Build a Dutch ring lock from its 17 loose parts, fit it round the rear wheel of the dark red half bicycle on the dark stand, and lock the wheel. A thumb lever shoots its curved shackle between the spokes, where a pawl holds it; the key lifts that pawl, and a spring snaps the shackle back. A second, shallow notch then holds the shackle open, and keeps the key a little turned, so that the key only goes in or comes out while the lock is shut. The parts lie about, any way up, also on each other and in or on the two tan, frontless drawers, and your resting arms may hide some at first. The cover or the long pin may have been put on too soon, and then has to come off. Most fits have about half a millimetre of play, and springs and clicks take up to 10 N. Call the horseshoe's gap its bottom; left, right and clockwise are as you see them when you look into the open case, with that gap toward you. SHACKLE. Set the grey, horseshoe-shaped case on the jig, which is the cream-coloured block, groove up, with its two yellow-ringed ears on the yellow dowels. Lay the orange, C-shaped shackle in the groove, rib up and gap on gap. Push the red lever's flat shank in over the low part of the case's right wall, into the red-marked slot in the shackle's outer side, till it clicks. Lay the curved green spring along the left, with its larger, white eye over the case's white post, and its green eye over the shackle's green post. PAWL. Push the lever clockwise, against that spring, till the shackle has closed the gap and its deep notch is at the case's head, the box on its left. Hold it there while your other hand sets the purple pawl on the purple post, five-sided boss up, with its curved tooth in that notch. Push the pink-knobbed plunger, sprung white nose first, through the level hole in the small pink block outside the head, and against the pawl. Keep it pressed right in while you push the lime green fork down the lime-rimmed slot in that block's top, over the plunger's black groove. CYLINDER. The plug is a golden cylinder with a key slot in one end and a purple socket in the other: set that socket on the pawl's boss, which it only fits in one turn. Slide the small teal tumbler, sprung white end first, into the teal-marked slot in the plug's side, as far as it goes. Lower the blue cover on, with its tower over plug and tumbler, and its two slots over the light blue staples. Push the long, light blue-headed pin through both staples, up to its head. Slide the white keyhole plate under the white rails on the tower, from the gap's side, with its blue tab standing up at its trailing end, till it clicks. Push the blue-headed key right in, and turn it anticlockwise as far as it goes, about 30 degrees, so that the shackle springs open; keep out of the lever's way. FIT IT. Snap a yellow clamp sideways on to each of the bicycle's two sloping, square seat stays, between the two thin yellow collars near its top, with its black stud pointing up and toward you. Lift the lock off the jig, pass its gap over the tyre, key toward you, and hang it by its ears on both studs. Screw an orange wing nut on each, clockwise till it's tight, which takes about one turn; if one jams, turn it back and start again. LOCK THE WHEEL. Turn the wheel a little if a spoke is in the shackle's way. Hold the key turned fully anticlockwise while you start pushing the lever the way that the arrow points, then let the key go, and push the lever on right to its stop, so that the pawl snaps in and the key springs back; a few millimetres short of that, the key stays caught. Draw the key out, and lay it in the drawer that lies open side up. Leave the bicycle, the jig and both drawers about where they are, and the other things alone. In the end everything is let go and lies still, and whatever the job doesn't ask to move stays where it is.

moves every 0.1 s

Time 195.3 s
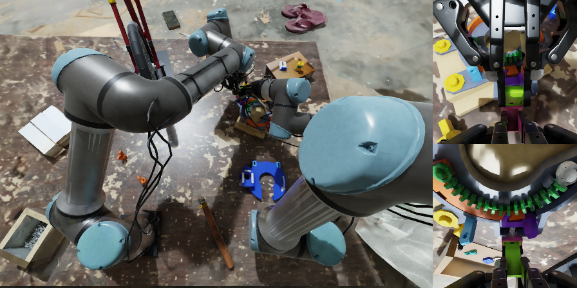C569 R527666374454570554424500435020 L526677377532587462422501437017

R500505500
R500503500
R500503500
R500503500
R500504500
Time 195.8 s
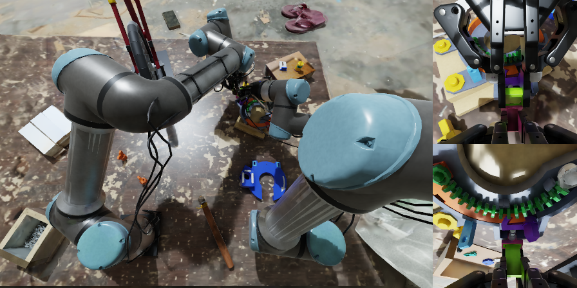C569 R527668374454570554424500435020 L526677377532587462422501437017

R500504500
R500503500
R500503500
R500503500
R500504500
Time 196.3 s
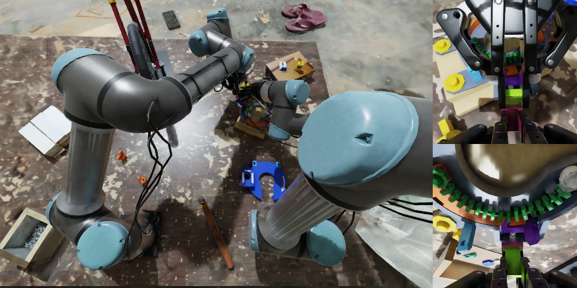C569 R527669374454570554424500435020 L526677377532587462422501437017

R500504499
R500503499
hold
hold
hold
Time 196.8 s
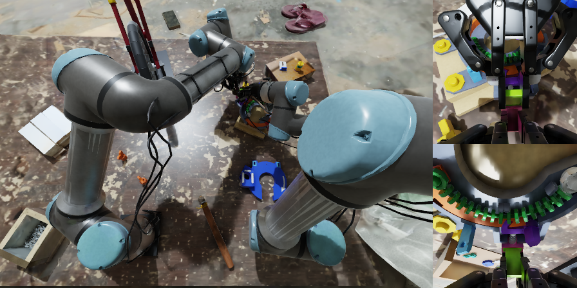C569 R527669374454570555424500435020 L526677377532587462422501437017

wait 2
R500502499
R500503499
R500504499
R500505499
R500505499
R500504499
R501504498
R501504498
R501504498
R501504498
R501504498
R501504498
R501504499
R501504499
R501504499
R501504499
R500504499
R501504499
R501504499
R500502499
R500500499500500500490
